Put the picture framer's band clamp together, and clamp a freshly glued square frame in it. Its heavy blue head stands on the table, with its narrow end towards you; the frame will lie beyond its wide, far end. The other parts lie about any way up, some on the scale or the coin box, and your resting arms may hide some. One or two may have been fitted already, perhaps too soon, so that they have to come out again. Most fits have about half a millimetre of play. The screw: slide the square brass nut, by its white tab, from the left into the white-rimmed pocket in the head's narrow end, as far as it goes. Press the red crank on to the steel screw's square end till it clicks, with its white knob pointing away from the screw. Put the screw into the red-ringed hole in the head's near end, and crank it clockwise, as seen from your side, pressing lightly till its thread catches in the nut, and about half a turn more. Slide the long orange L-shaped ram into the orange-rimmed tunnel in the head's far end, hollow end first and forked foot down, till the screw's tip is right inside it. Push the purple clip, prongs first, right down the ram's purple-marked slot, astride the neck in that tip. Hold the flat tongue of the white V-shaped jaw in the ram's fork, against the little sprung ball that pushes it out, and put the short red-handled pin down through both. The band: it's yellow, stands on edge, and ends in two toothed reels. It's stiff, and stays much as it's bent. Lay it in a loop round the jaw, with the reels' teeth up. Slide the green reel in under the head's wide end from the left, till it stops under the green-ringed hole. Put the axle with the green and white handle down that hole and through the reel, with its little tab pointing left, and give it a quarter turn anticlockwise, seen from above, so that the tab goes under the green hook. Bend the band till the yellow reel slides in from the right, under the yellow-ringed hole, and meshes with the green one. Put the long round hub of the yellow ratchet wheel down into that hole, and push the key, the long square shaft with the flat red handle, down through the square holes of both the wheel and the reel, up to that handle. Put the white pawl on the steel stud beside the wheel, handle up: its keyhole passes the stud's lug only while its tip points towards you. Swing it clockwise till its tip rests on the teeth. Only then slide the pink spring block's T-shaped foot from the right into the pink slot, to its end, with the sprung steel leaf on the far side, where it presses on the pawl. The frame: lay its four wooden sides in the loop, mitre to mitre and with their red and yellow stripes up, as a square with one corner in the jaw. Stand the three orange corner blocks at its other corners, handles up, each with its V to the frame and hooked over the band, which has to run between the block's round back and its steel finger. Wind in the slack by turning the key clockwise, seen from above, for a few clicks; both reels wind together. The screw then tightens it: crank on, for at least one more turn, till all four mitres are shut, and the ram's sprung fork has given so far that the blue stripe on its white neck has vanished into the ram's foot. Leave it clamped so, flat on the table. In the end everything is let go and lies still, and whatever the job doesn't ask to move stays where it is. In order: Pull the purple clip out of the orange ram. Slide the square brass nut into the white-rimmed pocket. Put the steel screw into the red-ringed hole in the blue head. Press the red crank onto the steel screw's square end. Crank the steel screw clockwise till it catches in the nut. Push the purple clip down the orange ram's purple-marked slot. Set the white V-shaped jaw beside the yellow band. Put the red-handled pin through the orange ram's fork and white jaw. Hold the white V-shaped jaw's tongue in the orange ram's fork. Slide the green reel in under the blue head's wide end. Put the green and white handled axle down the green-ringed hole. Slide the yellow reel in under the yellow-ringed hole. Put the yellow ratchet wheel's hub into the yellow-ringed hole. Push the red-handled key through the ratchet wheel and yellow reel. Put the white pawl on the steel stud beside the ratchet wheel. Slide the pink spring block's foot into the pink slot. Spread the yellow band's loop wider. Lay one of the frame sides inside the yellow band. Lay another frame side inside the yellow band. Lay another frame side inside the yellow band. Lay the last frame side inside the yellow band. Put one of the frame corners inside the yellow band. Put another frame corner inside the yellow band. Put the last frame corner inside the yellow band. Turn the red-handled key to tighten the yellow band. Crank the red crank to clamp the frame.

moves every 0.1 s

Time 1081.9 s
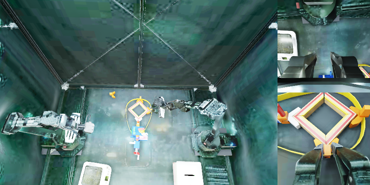C564 R528800363421562505507500600011 L423742308508600501509498600026

R500500500500500500510
R500500500500500500507
hold
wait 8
R500489500 L514504504498501499500
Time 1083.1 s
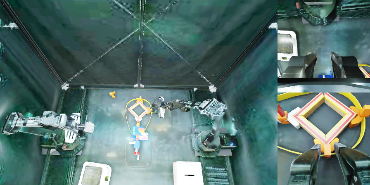C564 R528800363422562505507500600020 L423742308508600501509498600026

R500479500 L528506507497502499500
R499478501 L527506508497500499500
R494477504503500502508 L528505511497500498507
R489476506503501503508 L532506515497501497507
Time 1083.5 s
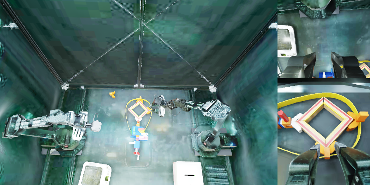C564 R527794364421561506508501600025 L432745311508600497513502599030

R485474506502502505505 L536508519496501497500
R477476507503503507509 L535509523496501496500
R471479508503504509508 L534509526497500495500
R467482509503504510505 L532509527497499495500
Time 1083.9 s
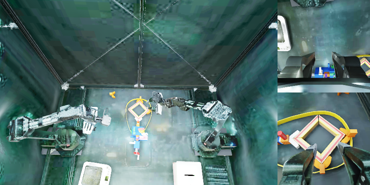C564 R521787367418556511512499599035 L443749318510599493515506599032

R477490506502503506500 L521504518499499495500
R479494505501503505506 L518504520499499495500
R478495507501504506505 L520506525499500495500
R474495508502505507500 L524509532499499494500
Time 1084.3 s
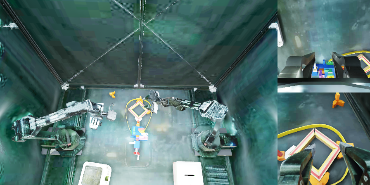C564 R514784370414548516517498599040 L450753325513599490515508599032

R481496504501503505500 L517504523499499495500
R482497504501504504505 L514505523499499495505
R481497506501505504505 L515506528500499494505
R477497507501506505500 L516509536500498494500
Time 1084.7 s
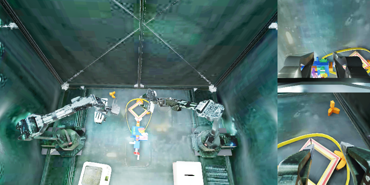C564 R507783374412542523524497597045 L456758335517598489515509598037

R483498503501503504500 L512504525500498495500
R484499502501504503505 L509505525501498495500
R482499505501505504505 L510506529501499494500
R479500505501506504500 L510509538501498493500
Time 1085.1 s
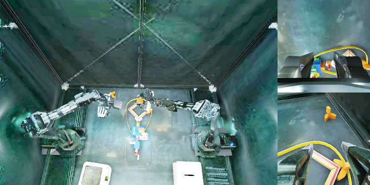C564 R501783376412539529530497595049 L459762345521597488515509599037

R485500502500504503500 L507504528501497495500
R486501501500504502500 L505505527502497495500
R485502503501505502500 L505507531502498495500
R481504503501506503500 L504509539502497494500
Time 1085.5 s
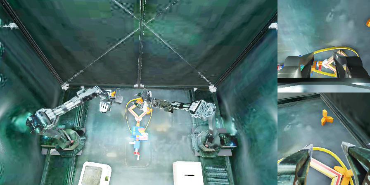C564 R497784378414536535537497593049 L461767355525596489513508599037

R486501500500503502500 L502504528502497495500
R487502500499504502500 L501504527502497495500
R486502502500505502500 L501506531503498495500
R484505501500506502500 L498510539503497494500
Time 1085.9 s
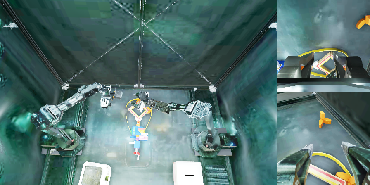C564 R493786380416535541543498590049 L461772365528596491511506599037

R487502498500503501500 L498503528503497495500
R489502497500502501500 L496503528503497495500
R490501499500503501500 L496506531504497496500
R488502499500504501500 L493509538504496495500
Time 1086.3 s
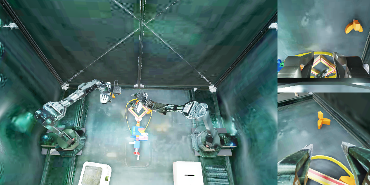C564 R490789380418535545548499588049 L459777374531595493509504600037

R490500497 L495503528503497496500
R493498496 L492503527503497496500
R496497497 L492504527504497496500
R497497498 L491505529505496496500
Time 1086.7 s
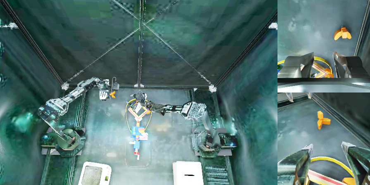C564 R489789380419535546550500587049 L456782382533594495507503600037

R497496497 L491503527504496497500
R497496497 L496498517503498497500
R497496497 L496496514503499497500
R497496497 L496496513503499497500
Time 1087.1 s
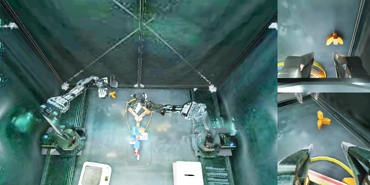C564 R489789380419535546550500587049 L454785388535594498504501600037

R497496497 L495496514503498497500
R497496497 L496495513503498498500
R497496498 L497494512503498498500
R498496499 L497494511503499498500
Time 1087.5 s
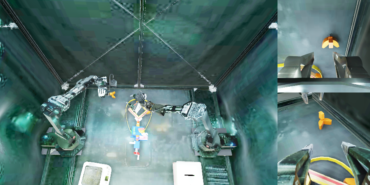C564 R489789379418535546549500587049 L452787391535594499503500600037

R499496500 L497494511503499498500
R499496500 L496494511503498497500
R499496500 L498493508503499497500
R499496500 L499491506503499498500
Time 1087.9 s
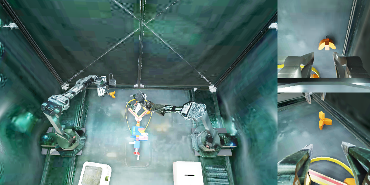C564 R489789379418535546549499587049 L451788393536593500502499600037

R499496500 L500491504
R499496500 L500491503
R499497500 L500491503
R500498500 L500491503
R500498500 L500491503
R500498500 L500492502
R500498500 L500492502
R500498500 L500492502
R500498500 L500492502
R500498500 L500492502
R500498500 L500492502
R500498500 L500492502
R500498500 L500492502
L500493502
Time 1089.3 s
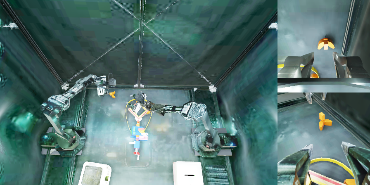C564 R488789379418534546549499587049 L451787394536593501502498600037

L500495501
L500497500
hold
hold
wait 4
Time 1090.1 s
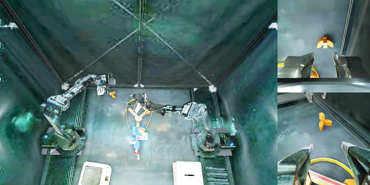C564 R488788379418534546549499587049 L451786394537593502502497600037

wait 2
L501507500
L502513500
L502519500
L501525498
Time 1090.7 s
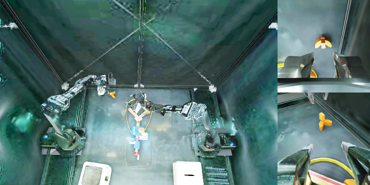C564 R488788379418534546549499587049 L452788396538592504501495600037

L501527497498501501496
L502527497
L502526497
L501524497
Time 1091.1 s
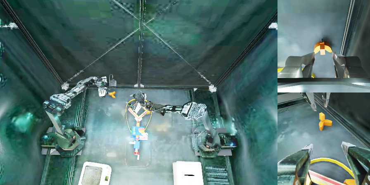C564 R488788379418534546549499587049 L452794396538592504501495600034

L501521496497501501500
L501516495
L500516495
L499516495
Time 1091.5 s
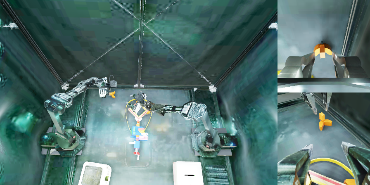C564 R488788379418534546549499587049 L453797396538592504501496600034

L499517495
L500517495
L500515495
L499513495
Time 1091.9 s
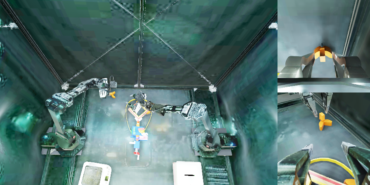C564 R488788379418534546549499587049 L453799396538592504501496600034

L499510495
L499509495
L499509495
L499509495
L499509495
L499509495
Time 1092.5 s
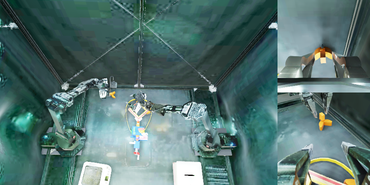C564 R488788379418534546549499587049 L452800396538592503502496600034

L500507495
L500505497
L501503498
L501502498
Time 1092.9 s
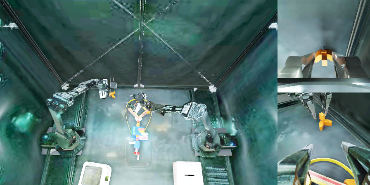C564 R488788379418534546549499587049 L452801395538593502502497600034

hold
L501501498
hold
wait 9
L500500500500500500466
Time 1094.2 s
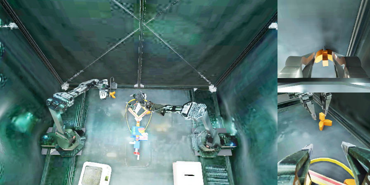C564 R488788379418534546549499587049 L452802395537593502502497600027

L500500500500500500466
L500499501500500500480
L500499501500500500489
L500500500500500500489
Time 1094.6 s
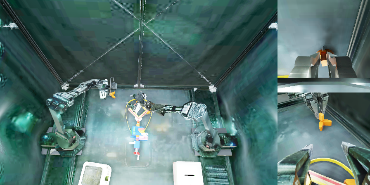C564 R488788379418534546549499587049 L452802395537593502502497600011

L500500501501500500489
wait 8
L499500500500500500514
L499500500500500500507
L499500500500500500505
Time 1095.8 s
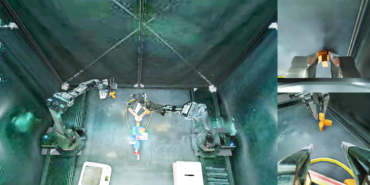C564 R488788379418534546549499587049 L452802395537593502502497600019

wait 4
L503498501
L506498501
L509498501
L508499501
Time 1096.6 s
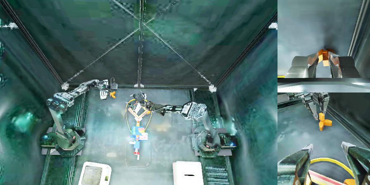C564 R488788379418534546549499587049 L453802394537593502502497600018

L506498502500500500481
L504499503500500500481
L503498503500500500489
L503498503500500500489
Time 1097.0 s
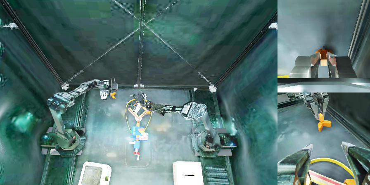C564 R488788379418534546549499587049 L454802394537593501503497600011

L503499503500500500490
L503498503
L503498503
L503498502
L503498502
L503498503
L503498502
L503498502
L503498502
L503498502
L503498502
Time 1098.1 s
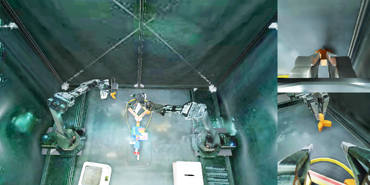C564 R488788379418534546549499587049 L454802394537593501503497600011

L502499502
L501500502
hold
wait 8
R508499490500499500500 L500487500
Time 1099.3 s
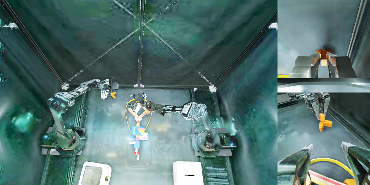C564 R489789379418534546549499587049 L454802395537593501503498600011

R517500479500498500500 L500476500
R524499470500496500500 L509469494
R526499464500496500500 L517468490502502499490
R523500467500496500500 L520473487502503499490
